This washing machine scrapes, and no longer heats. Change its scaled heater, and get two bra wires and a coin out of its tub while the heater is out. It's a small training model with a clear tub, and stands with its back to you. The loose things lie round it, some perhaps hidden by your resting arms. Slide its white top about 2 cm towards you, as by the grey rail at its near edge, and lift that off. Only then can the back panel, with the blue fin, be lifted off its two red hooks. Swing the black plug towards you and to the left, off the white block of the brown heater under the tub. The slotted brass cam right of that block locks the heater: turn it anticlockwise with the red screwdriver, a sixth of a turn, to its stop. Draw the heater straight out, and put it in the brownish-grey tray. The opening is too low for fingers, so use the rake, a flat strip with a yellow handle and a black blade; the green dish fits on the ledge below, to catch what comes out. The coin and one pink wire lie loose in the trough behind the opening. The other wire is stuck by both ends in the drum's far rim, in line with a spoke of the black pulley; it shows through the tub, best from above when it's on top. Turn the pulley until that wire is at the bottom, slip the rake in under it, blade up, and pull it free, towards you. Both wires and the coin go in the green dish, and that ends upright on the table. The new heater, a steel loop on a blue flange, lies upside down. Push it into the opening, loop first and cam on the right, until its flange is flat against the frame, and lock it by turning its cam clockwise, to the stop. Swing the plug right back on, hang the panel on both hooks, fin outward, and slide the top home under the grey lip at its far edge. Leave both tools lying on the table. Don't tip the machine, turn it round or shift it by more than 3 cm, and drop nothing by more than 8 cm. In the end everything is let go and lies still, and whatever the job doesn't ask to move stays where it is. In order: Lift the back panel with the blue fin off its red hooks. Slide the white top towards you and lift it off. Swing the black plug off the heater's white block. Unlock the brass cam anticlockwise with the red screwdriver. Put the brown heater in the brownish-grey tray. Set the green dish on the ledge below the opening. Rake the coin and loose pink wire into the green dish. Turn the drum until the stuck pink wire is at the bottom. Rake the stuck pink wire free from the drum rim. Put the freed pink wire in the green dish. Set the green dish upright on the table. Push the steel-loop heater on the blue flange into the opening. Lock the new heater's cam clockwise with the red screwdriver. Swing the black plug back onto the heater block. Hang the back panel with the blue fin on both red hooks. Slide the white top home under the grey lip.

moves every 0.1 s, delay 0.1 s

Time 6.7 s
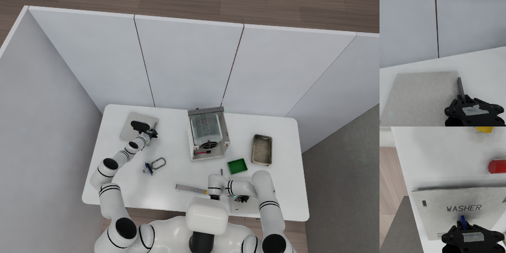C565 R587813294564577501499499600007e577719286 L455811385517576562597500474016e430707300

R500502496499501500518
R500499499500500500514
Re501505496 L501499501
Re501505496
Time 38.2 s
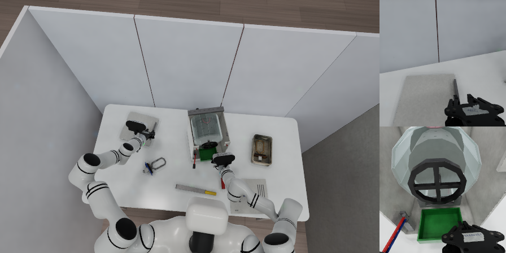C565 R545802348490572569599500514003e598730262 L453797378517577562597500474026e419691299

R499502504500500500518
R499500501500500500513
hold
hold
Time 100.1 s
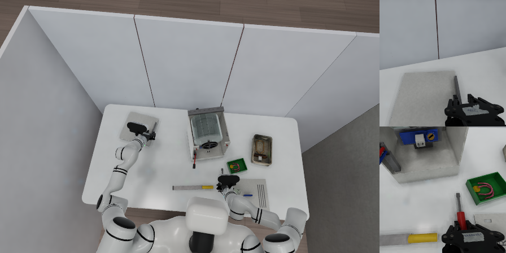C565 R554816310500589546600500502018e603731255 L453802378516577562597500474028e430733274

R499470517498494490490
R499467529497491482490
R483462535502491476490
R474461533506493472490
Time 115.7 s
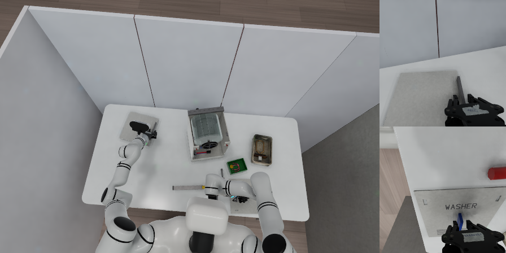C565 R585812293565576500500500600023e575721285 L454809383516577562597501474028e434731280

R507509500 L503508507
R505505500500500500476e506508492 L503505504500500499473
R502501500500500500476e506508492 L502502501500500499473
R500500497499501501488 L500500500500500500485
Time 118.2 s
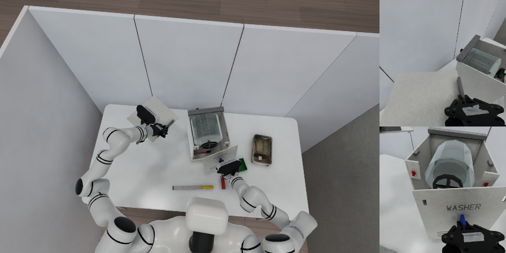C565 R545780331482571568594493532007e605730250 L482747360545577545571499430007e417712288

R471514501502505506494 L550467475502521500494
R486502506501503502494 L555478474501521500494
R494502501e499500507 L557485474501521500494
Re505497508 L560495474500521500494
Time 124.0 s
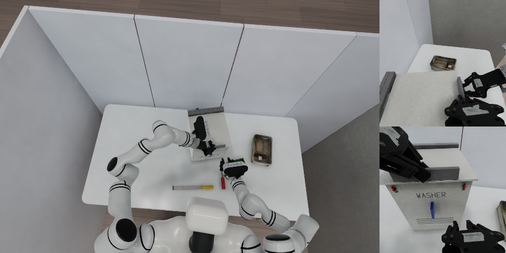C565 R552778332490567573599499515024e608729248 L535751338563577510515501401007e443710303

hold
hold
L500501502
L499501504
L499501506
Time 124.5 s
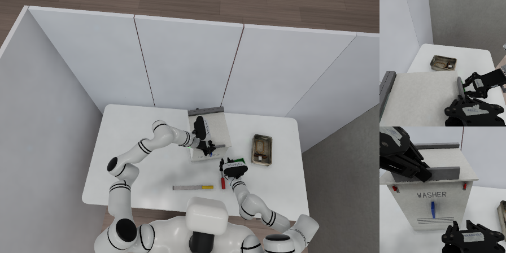C565 R552778332489567573599499515024e608729248 L535751338563577510515500401007e443710303

L499500506
L499500506
L499500506
L498500506
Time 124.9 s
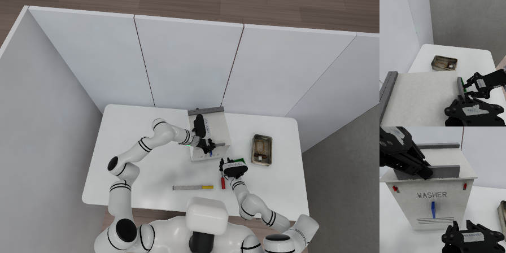C565 R552778332489567573599499515024e608729248 L535751340563577510515500401007e444709303

L498500506
L498500507
L499500507
L499500504
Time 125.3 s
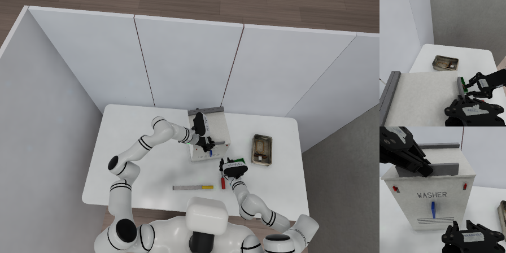C565 R552778332489567573599499515024e608729248 L535751342563577509515500401007e444708304

L499500503
L499500503
L499500503
L499500503
L499500503
L499500503
L499500503
L499500503500500501524
L499500503500500501524
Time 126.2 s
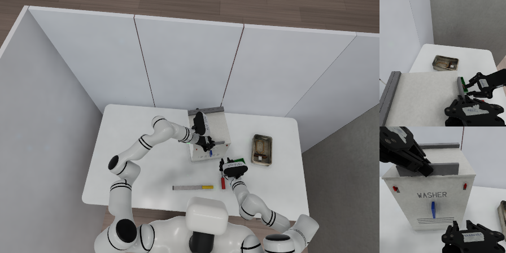C565 R552778332489567573599499515024e608729248 L535751343563577509515500401009e444708304

L494492501500500500519
L489485499
L483475498
L479470497
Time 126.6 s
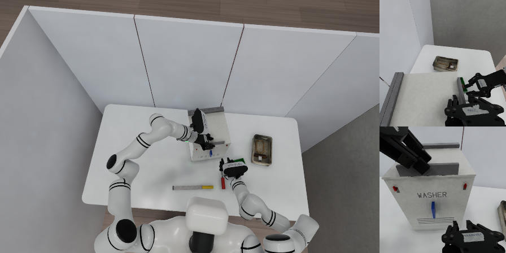C565 R552778332489567573599499515024e608729248 L532747343564577509514500401030e443705305

L482473499
L486480500
L493490499
L497497500
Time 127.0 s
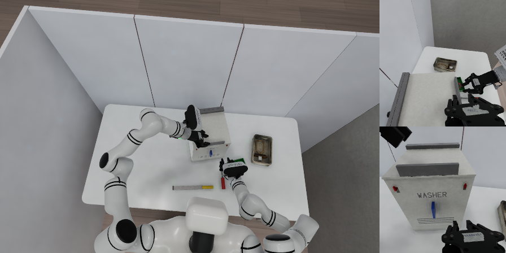C565 R552778332489567573599499515024e608729248 L526737342564577509515500401030e439701305

hold
hold
hold
hold
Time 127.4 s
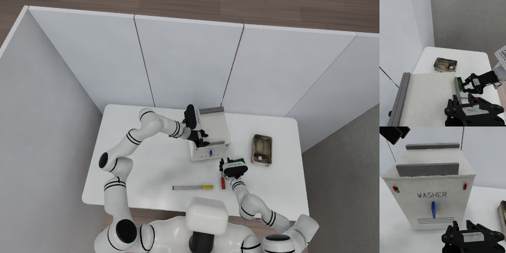C565 R552778332489567573599499515024e608729248 L526737342563577509515500401030e438700306

hold
hold
hold
hold
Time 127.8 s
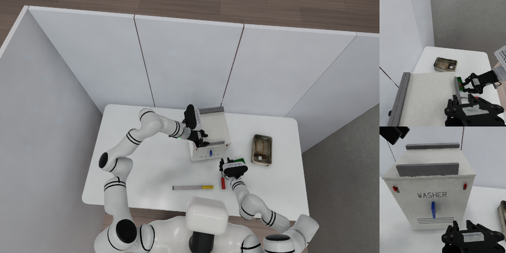C565 R552778332489567573599499515024e608729248 L526737342563577509515500401030e438700306

hold
hold
hold
hold
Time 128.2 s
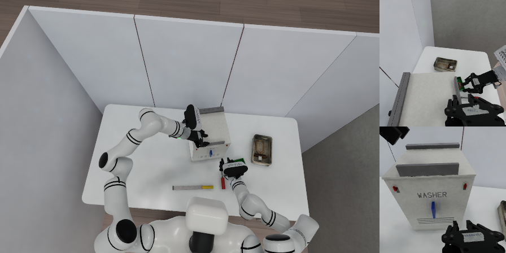C565 R552778332489567573599499515024e608729248 L526737342563577509514500401030e438700306

done
